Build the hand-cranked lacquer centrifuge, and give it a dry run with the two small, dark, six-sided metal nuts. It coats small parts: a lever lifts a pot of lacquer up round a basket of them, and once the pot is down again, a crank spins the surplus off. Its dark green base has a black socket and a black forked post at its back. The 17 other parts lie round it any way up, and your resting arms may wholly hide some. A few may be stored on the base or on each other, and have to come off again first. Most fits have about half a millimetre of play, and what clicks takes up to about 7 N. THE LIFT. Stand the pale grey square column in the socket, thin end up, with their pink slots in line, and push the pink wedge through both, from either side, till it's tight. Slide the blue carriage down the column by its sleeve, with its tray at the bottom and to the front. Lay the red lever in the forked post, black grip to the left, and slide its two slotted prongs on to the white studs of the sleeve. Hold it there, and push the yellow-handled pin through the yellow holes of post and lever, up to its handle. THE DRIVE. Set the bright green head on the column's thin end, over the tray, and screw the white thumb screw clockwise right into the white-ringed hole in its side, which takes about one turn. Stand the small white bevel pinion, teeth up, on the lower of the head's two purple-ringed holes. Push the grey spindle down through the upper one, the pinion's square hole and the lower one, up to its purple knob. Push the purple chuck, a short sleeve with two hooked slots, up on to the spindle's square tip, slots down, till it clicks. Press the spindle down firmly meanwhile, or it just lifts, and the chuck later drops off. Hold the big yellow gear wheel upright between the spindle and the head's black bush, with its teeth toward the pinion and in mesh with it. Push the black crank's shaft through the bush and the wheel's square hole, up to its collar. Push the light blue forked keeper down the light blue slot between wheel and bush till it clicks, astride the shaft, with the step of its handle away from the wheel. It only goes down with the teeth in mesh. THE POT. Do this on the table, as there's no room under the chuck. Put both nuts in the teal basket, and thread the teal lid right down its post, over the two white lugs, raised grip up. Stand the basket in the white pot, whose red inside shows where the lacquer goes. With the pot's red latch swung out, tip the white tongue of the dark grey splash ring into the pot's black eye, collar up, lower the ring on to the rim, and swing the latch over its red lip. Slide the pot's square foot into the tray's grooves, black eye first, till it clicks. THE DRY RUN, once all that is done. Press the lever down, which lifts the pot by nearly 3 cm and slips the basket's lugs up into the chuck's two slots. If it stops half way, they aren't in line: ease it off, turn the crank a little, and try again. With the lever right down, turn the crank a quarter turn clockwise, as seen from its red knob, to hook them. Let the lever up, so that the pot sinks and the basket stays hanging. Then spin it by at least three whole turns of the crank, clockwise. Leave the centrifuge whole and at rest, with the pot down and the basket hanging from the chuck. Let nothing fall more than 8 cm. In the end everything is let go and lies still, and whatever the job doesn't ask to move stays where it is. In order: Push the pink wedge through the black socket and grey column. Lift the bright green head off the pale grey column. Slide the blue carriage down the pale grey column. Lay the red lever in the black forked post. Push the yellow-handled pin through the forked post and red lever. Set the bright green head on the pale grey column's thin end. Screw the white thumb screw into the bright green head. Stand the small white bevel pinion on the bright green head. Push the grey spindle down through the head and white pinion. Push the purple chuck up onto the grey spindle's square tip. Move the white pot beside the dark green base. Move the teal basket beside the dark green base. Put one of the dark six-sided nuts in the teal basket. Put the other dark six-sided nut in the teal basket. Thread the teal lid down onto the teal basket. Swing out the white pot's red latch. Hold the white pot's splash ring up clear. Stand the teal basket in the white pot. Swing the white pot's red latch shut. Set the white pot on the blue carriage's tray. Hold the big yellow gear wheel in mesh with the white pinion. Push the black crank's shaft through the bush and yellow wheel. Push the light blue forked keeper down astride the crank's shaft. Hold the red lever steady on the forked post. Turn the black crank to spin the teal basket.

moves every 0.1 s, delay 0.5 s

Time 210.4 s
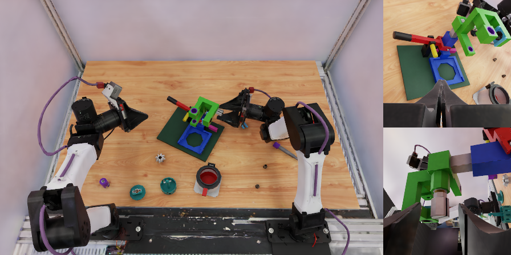C559 R521695387403494524488597478050 L461681375579518559560459432000

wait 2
R502501499506501497500
R504503497512502494500
R505503497521503490500
R507501498528504487500
R508500499537505484500
R508502498543505482500
R506505498547506480500
R505506499550506478500
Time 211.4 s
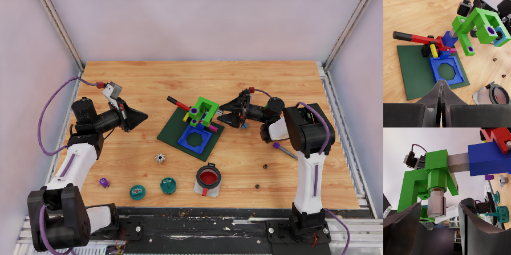C559 R521697386403496524492598485050 L461681375579518559560459432000

R504506501553507477500
R503506502555508476500
R502506504556508476500
R500506505557508475500
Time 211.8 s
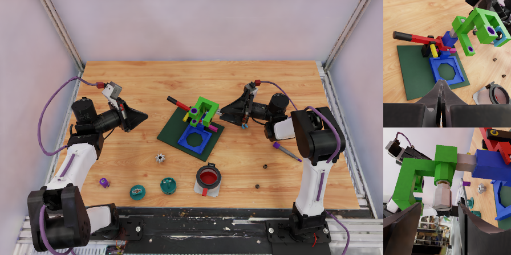C559 R523694384404500527506597522050 L461681375579518559560459432000

R497504506558508475500
R497502507559509475500
R496500508558509476500
R495496509557509477500
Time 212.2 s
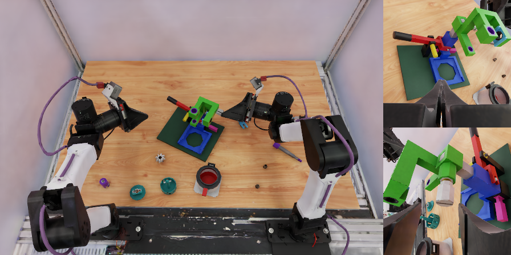C559 R525694384407504536529566569050 L461681375579518559560459432000

R494493511553508479500
R494490511550507481500
R495490511543506485500
R495491509537505487500
